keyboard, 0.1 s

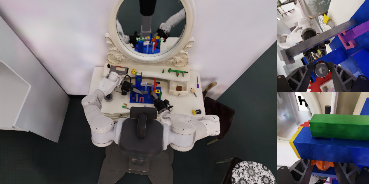R 114 1149 594, -46 -12 88, -1 99 13, 34. L 28 1149 602, 89 26 -36, -6 88 48, 30. Camera 1242, 1 88 47, 100 -1 0

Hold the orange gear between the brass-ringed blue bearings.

R> d2 s4 x1 L> x30
